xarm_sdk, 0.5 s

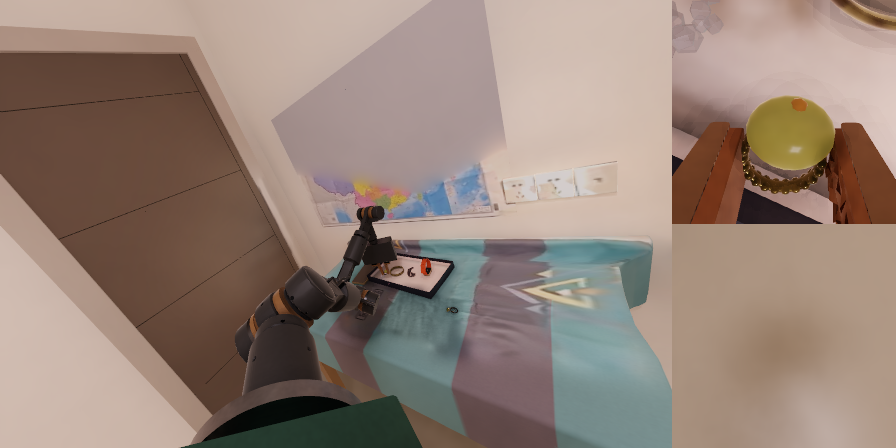R 516 -418 -253, 54 1 -84, -2 -100 -2, 72. L 407 862 50, 1 1 -100, 83 -56 0, 17. Base. Head 77 37. Camera 200 39 609, 11 94 -31, 90 -23 -38
right.set_servo_cartesian([515.5, -418.4, -253.0, -178.6, -32.5, -2.1])
right.set_gripper_position(850)
left.set_servo_cartesian([406.9, 862.3, 50.2, 180.0, -0.6, 56.1])
left.set_gripper_position(205)
base.move(0.0, 0.0, 0.0)
head.move(77.0, 37.0)

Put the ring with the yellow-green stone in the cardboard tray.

right.set_servo_cartesian([515.5, -418.4, -253.0, -178.5, -32.6, -2.1])
left.set_servo_cartesian([416.3, 865.8, 18.5, 179.8, -0.7, 54.7])
left.set_gripper_position(39)
base.move(0.0, 0.0, -0.1)
